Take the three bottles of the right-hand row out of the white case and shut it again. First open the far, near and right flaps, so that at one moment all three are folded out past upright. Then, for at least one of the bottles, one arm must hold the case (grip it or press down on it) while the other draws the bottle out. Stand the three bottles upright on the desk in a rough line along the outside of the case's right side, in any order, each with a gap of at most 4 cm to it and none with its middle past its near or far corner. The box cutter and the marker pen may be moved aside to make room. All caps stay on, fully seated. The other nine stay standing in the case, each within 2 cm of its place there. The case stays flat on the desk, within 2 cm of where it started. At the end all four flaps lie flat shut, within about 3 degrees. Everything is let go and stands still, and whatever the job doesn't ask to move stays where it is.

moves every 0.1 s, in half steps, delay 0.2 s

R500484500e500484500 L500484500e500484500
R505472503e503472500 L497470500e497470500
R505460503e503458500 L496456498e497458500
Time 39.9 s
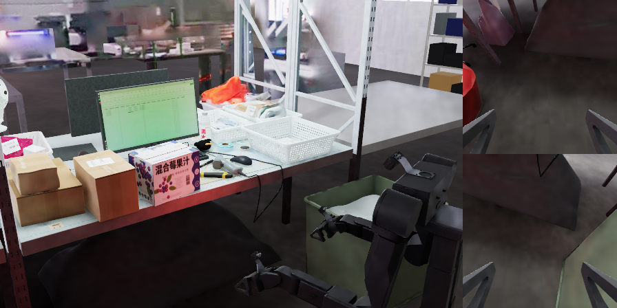C521 R607777730440554559562485577099e702753660 L518773622426550546560517578099e608753545

R505448503e501446502 L499446498e500446500
R505440503e501438502 L499438498e500438500
R504432505e501430502 L499430498e500430500
R502422503e500424500 L497422500e498424501
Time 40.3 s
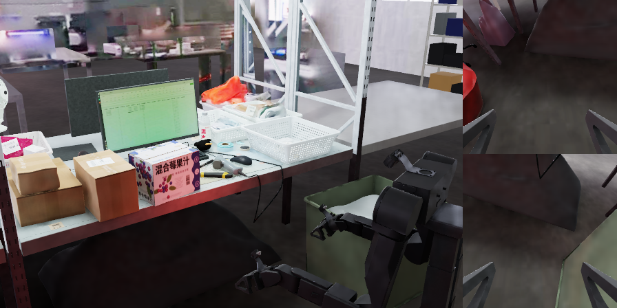C521 R607774730440554559562485577099e702751660 L518771622427550546560517578099e608751545

R501416502e502416499 L497416500e500416500
R500414503e500408497 L497416500e500408500
R501416504e500400497 L497416500e501400502
R503414508e502392499 L498416501e504392502
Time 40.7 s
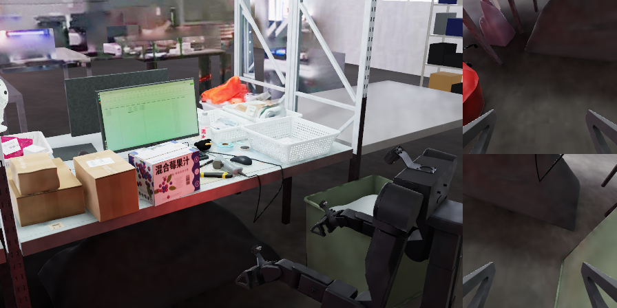C521 R607769729440555559562485577099e702748660 L518765622427551545560516579099e608748545

R503410508e500384497 L498416504e507386505
R502410509e499376496 L497414502e508378507
R501410507e497370492 L495412504e509370508
R501424507e495376491 L494424505e509378508
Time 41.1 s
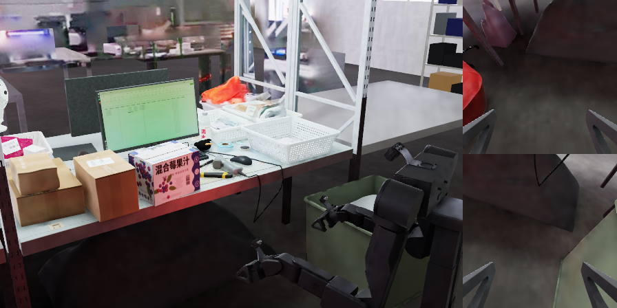C521 R607763729441555559562485577099e703745661 L518759621427551545560516578099e607744544

R501438507e496384488 L495438507e512384511
R501436507e494376487 L497434505e513376513
R502444506e494382487 L497440505e513382513
R502434506e494374487 L497432505e513374513
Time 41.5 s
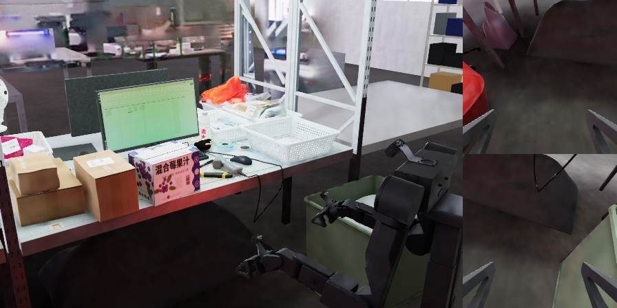C521 R607757729440554559562485577099e703742662 L518754621427551545560517578099e607741543

R502442506e494380487 L497440505e513380513
R501432507e494372487 L497430505e513372513
R502438506e494378487 L497438505e513378513
R501444507e494384487 L495442507e513384513
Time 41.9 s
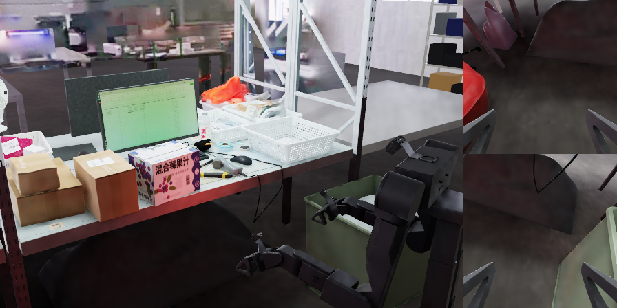C521 R607755729440554559562485577099e703739662 L518751621427551545560517578099e607738543

R502436506e494376487 L495436504e512376511
R503444508e494382487 L495440504e513382513
R502436506e496374485 L497432505e513374513
R503442508e496380485 L495440504e513380513
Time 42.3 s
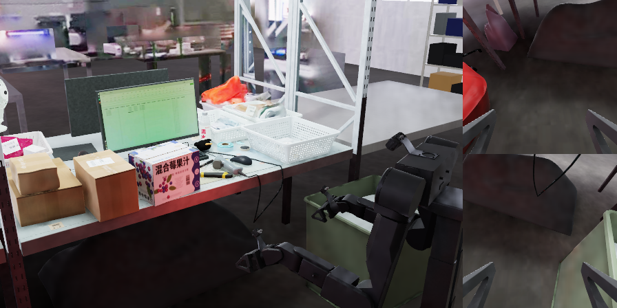C521 R607751729440554559562485577099e703736662 L518748621427551545560517579099e607735543

R502434506e496372485 L495430504e513372513
R503440508e496378485 L495438504e512378511
R501444507e494384487 L494444505e513384513
R503436508e494376487 L495436504e513376513
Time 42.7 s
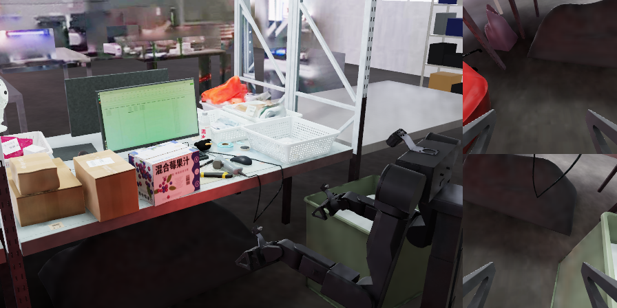C521 R607749729440554559562485577099e703733662 L519745621427551545560517579099e607732543

R503442508e496382485 L497442502e513382513
R503434508e494374487 L495432504e513374513
R503442508e496380485 L495440504e513380513
R503432508e496372485 L495432504e513372513
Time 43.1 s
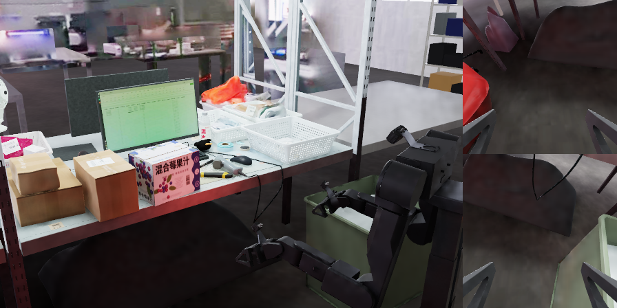C521 R607745729440554559562485577099e703730662 L518742621427551545560517579099e607729543

R503438508e496378485 L495438504e513378513
R501444507e494384487 L495444504e513384513
R502436509e494376487 L495436504e513376513
R503444508e496382485 L495440504e513382513
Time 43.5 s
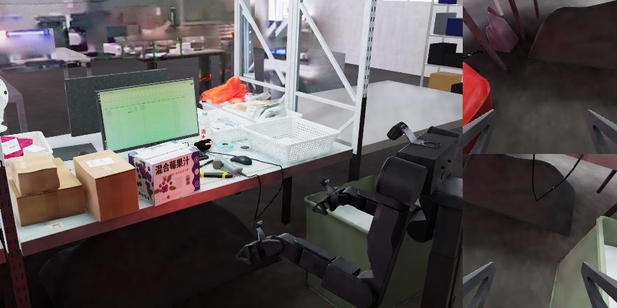C521 R607742729440554559562485577099e703727662 L519739621427551545560517579099e607726543

R503434508e494374487 L495432504e513374513
R503442508e496380485 L495440504e512380511
R503434508e496372485 L495430504e513372513
R503440508e496378485 L495438504e513378513
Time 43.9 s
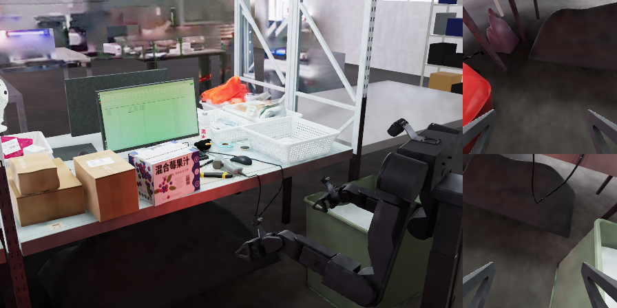C521 R607739729440554559562485577099e703724662 L519736621427551545560517579099e607723543

R502444509e496384485 L494444505e513384513
R503438508e496376485 L494436502e513376513
R503442508e494382487 L496442501e513382513
R503436508e496374485 L494432502e513374513
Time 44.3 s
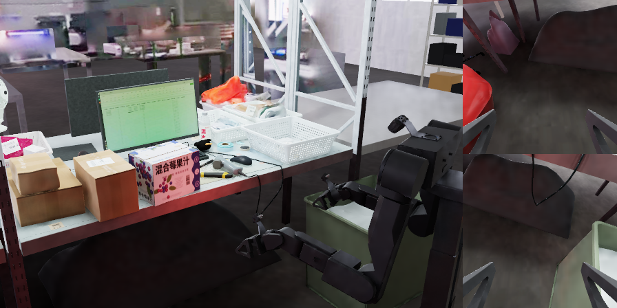C521 R607736729440554559562485577099e703721662 L518733621426550545560517578099e607720543

R503442508e496380485 L494440502e513380513
R503434508e496372485 L494430502e513372513
R503440508e496378485 L494438502e513378513
R502444509e496384485 L494444502e513384513
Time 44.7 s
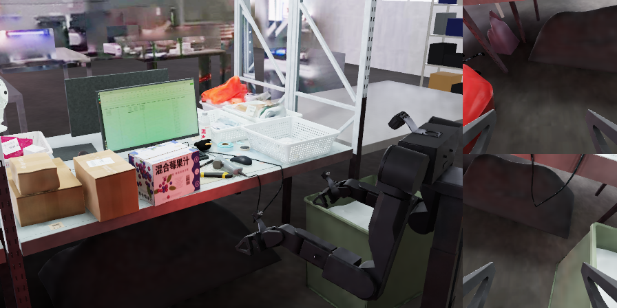C521 R607733729440554559562485577099e703718662 L519730621427551545560517578099e607717543

R503438508e496376485 L494436502e513376513
R503444508e496382485 L496440501e512382511
R503436508e496374485 L494432502e513374513
R503442508e496380485 L495440504e513380513
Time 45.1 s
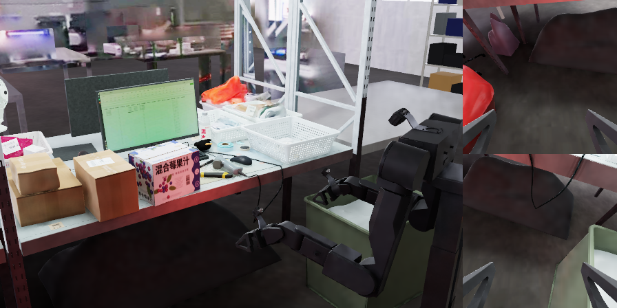C521 R607730729440554559562485577099e703715662 L519727621427551545560517578099e607714543

R503434508e496372485 L494432502e513372513
R503440508e496378485 L494438502e513378513
R503446508e496384485 L494444502e513384513
R503438508e496376485 L494436502e513376513
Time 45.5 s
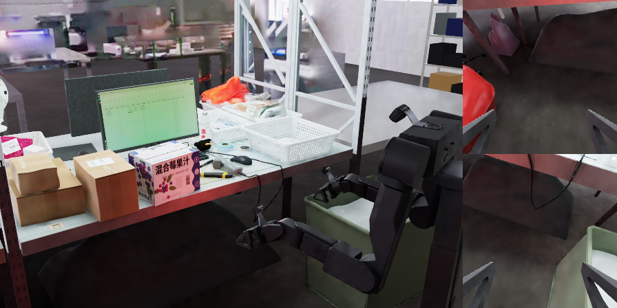C521 R607727729440554559562485577099e703712662 L519724621427551545560517578099e607711543

R505444506e496382485 L496442501e513382513
R503436508e496374485 L494432502e512374511
R503442508e496380485 L494440502e513380513
R503434508e496372485 L495430504e513372513
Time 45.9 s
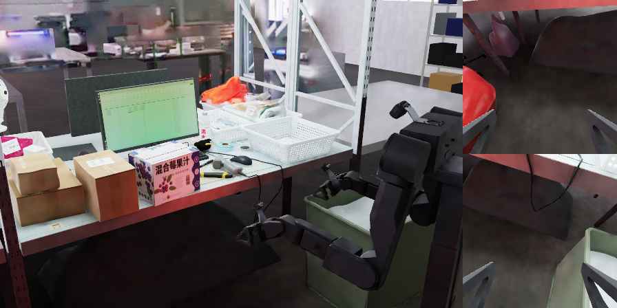C521 R607724729440554559562485577099e703709662 L519721621427551545560517578099e607708543

R503440508e496378485 L494438502e513378513
R502444509e496384485 L494444505e513384513
R503438508e496376485 L494436502e513376513
R503444508e496382485 L496442501e513382513
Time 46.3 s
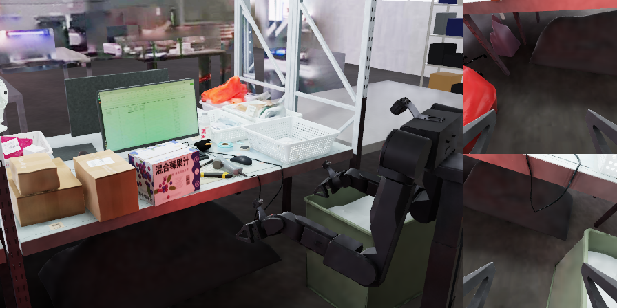C521 R607721729440554559562485577099e703706662 L519718621427551545560516578099e607705543

R503436508e496374485 L494432502e513374513
R503442508e496380485 L494440502e513380513
R503434508e496372485 L494430502e513372513
R503440508e496378485 L494438502e513378513
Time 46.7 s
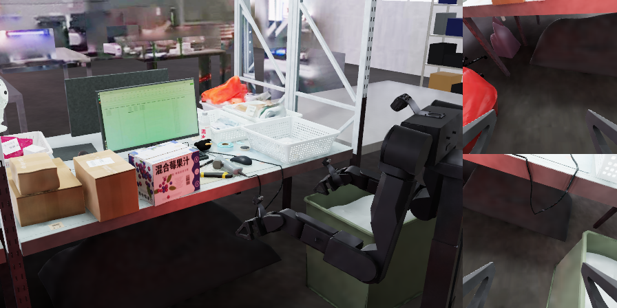C521 R607718729440554559562485577099e703703662 L519715621427551545560516578099e607702543

R502444509e496384485 L492444503e513384513
R503438508e496376485 L494436502e513376513
R503444508e496382485 L496442501e513382513
R503434508e496374485 L494432502e513374513
